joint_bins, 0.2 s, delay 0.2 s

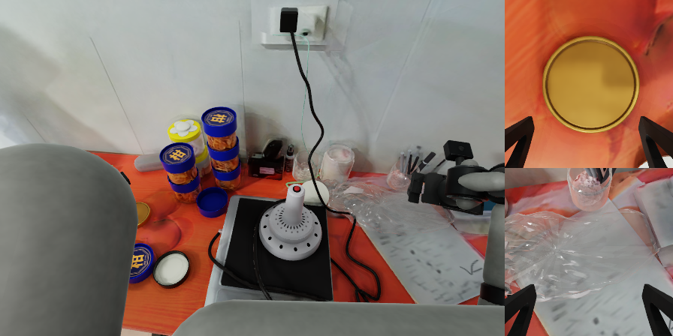R joints 16 16 30 -139 42 89 20, 450 -353 161, 56 -16 -81, -26 -97 1, 89. L joints -23 67 -38 -72 24 10 -45, 460 464 38, 28 -27 -92, -71 -71 -1, 89. Torso joints 649. Base. Camera 67 57 644, 70 3 -72, 3 -100 -2

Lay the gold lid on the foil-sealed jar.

128 128 128 128 128 128 128 253 129 124 130 132 125 128 128 255 128 128 128 128
